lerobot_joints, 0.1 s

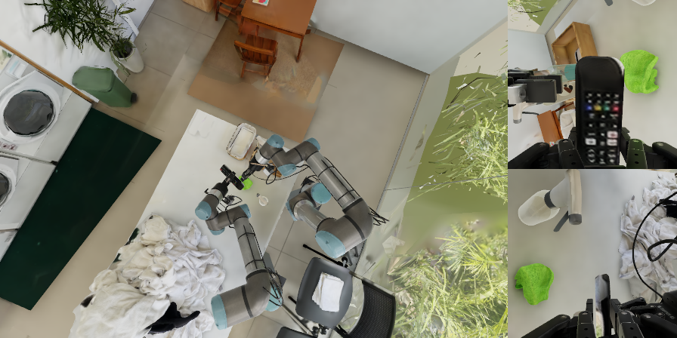R joints 60 -110 127 -97 -46 -14, 414 -179 245, 24 67 -71, 25 66 71, 23. L joints 47 -70 106 -160 -123 -39, 485 -159 209, -3 -72 -69, 24 67 -70, 51. Camera 300 -69 1551, 7 -14 -99, -89 -46 0
{"right_j1.pos": 59.8, "right_j2.pos": -109.5, "right_j3.pos": 127.3, "right_j4.pos": -97.0, "right_j5.pos": -46.1, "right_j6.pos": -14.5, "right_grip.pos": 27, "left_j1.pos": 47.4, "left_j2.pos": -69.7, "left_j3.pos": 106.0, "left_j4.pos": -160.4, "left_j5.pos": -123.4, "left_j6.pos": -38.6, "left_grip.pos": 58}

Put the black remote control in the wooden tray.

{"right_j1.pos": 59.8, "right_j2.pos": -109.5, "right_j3.pos": 127.2, "right_j4.pos": -97.0, "right_j5.pos": -46.0, "right_j6.pos": -14.4, "right_grip.pos": 29, "left_j1.pos": 47.4, "left_j2.pos": -69.7, "left_j3.pos": 106.0, "left_j4.pos": -160.4, "left_j5.pos": -123.3, "left_j6.pos": -38.6, "left_grip.pos": 13}
